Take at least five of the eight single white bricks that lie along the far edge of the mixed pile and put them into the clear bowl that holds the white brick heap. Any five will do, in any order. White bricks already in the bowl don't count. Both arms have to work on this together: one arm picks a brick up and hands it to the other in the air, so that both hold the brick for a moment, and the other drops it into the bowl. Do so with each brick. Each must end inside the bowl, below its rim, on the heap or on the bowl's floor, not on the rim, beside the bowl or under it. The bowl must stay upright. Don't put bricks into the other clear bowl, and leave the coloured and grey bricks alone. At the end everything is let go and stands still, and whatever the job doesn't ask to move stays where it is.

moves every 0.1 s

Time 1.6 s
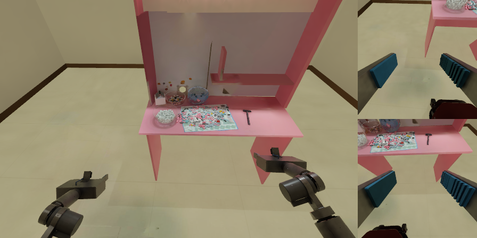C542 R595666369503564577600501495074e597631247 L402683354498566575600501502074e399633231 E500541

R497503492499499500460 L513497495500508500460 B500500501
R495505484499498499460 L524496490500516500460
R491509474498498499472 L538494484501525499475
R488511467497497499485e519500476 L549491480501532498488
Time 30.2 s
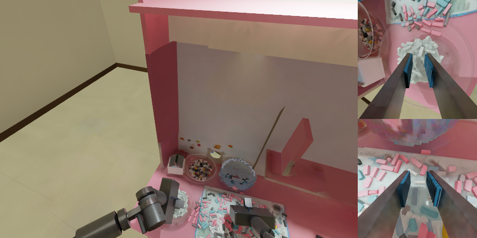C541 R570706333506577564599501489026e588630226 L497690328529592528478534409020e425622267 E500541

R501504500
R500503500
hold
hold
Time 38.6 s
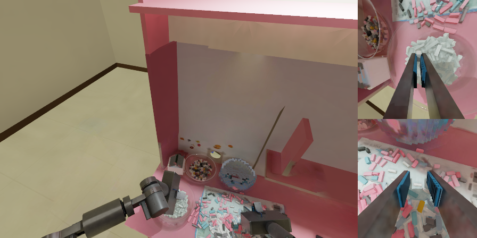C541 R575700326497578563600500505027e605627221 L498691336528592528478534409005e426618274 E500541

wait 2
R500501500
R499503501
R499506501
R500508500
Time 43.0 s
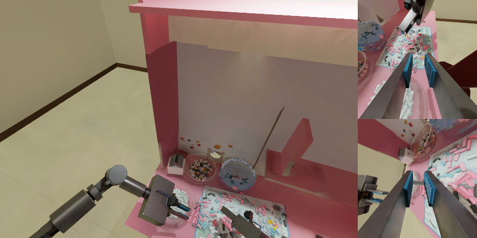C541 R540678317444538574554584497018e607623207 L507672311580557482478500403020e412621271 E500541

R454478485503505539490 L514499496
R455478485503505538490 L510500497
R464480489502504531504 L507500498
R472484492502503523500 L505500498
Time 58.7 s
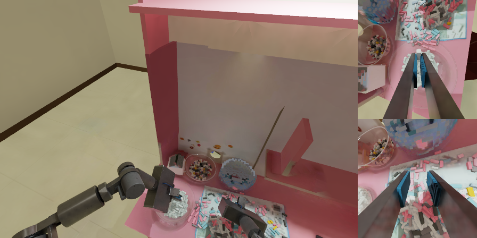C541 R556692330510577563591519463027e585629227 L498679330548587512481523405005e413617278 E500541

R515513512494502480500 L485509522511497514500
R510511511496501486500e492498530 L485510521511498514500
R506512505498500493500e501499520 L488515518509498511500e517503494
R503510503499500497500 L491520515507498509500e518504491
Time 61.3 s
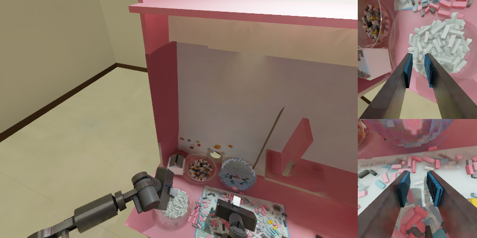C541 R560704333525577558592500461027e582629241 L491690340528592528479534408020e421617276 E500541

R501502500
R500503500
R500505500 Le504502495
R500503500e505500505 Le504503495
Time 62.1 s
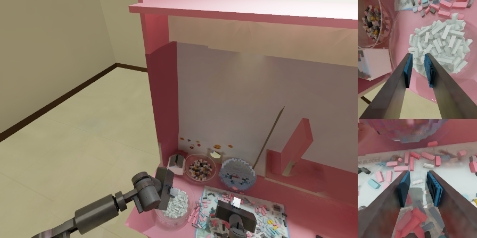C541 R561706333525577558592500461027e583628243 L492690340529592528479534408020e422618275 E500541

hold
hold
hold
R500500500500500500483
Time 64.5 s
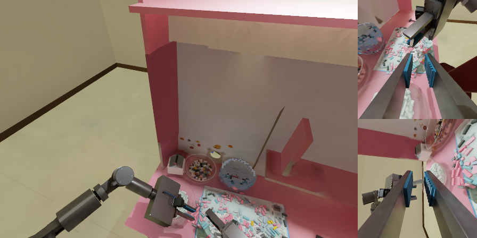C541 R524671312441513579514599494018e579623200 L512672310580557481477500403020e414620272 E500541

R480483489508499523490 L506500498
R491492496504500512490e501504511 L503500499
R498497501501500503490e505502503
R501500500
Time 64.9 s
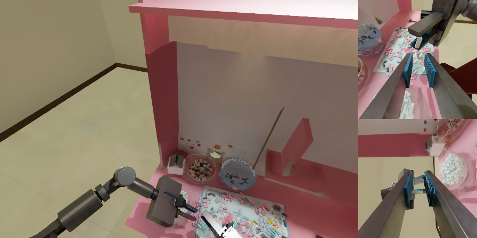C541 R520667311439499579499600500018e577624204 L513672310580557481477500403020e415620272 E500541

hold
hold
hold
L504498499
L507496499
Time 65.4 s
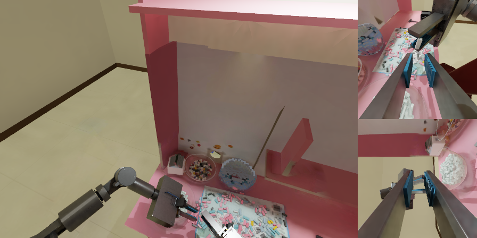C541 R520667310439499579499600500018e577624204 L514671310580557481477500403020e416620272 E500541

L509497498
L509498498
L507499498
L505500499e496497506
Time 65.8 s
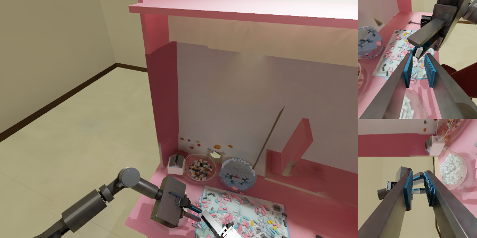C541 R520667310439499579499600500018e577624204 L518670309580557481477500403020e417620273 E500541

L503500500e495497506
hold
hold
hold
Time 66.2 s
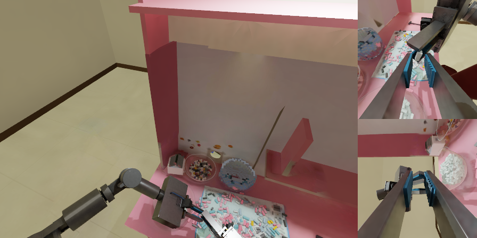C541 R520667310439499579499600500018e577624204 L519670309580556481477500403020e417619274 E500541

L500500500500500500485
L500500500500500500485
hold
hold
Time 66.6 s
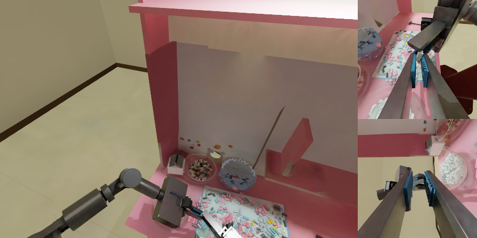C541 R520667310439499579498600499018e577624204 L519670309581556482477501403008e417619274 E500541

hold
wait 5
R500500500500500500516
R500500500500500500516
R500500500500500501507
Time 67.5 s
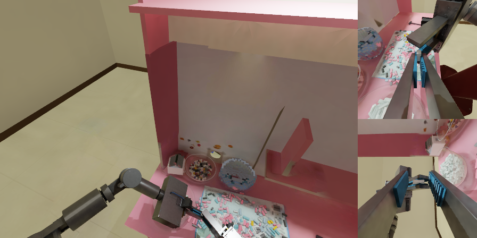C541 R520668310439500579499600500033e577624204 L519670309581556481477500403005e417619274 E500541

hold
hold
L500500500500500500506
R506500499 L488501504502500501500
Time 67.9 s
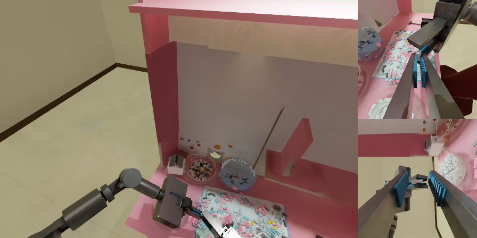C541 R521668310439500579499600499033e577624203 L518670309580557482477501403005e416619274 E500541

R511500498 L476502508503499503500
R516499494 L466510521510497514500
R519499490 L461517532517496523500
R519500487 L462518536521496526500
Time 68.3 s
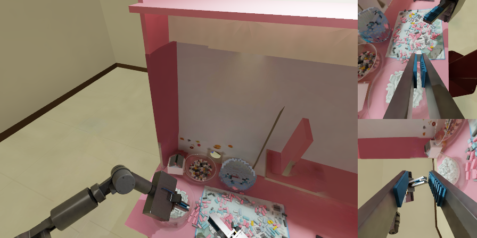C541 R527668308439500579499600499033e581624201 L506674317569572494480510402005e410619275 E500541

R518499485e518495487 L463518536521495527500
R518499484e519494487 L464520536521495528500
R517499484 L465522536521495527500
R514499487 L480525521513497516500e521508487
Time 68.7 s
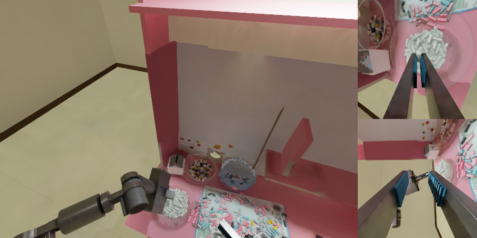C541 R535667301439500580499600499033e588621196 L489685334532591526479533408005e413618276 E500541

R511499490 L493527508505499506500e518510483
R506499495 L498517501
R502500499 L500504500
hold
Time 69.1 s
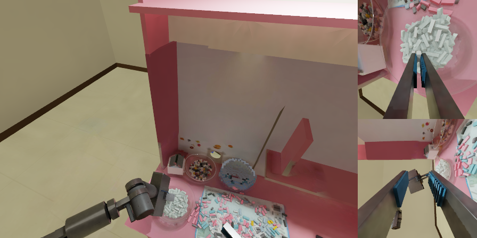C541 R537667299439500579499600499033e589621194 L488691335528592528479534408005e417621272 E500541

hold
hold
L500500500500501500530
L500500500500500500530
L500500500500500500511
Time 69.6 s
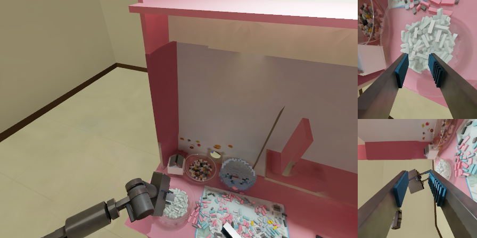C541 R537667299439500579499600499033e589621194 L488691335529592528479534409034e417621272 E500541

hold
hold
hold
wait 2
L498480499
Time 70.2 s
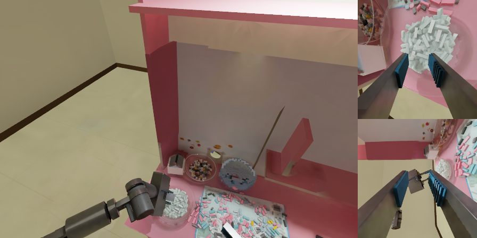C541 R537667299439500579499600499033e589621194 L488691335529592528479534409034e417621272 E500541

L496460497
L489456492
L483459487e494505493
L489477492e500504493
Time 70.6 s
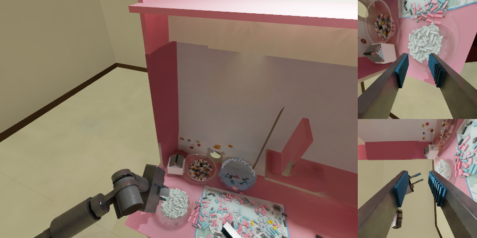C541 R537667299439500579499600499033e589621194 L483672331529592528478535409034e413621272 E500541

L497495498
hold
hold
hold
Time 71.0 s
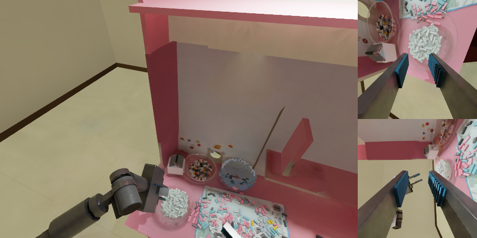C541 R537667299439500579499600499033e589621194 L483672331529591528478535409034e414621271 E500541

hold
hold
hold
hold
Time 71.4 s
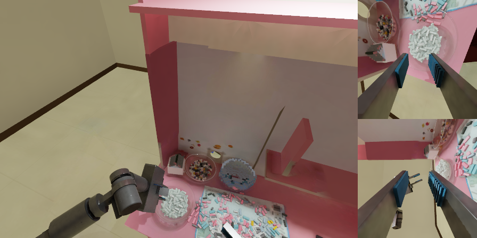C541 R537667299439500579499600499033e589621194 L483672331529591528478535409034e414621271 E500541

hold
hold
hold
hold
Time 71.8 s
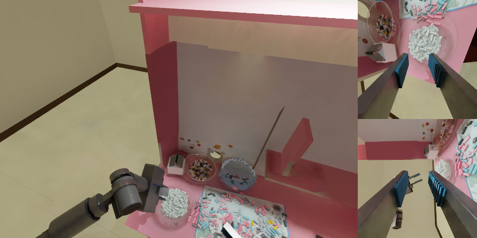C541 R537667299439500579499600499033e589621194 L483672331529591528478535409034e414621271 E500541

done
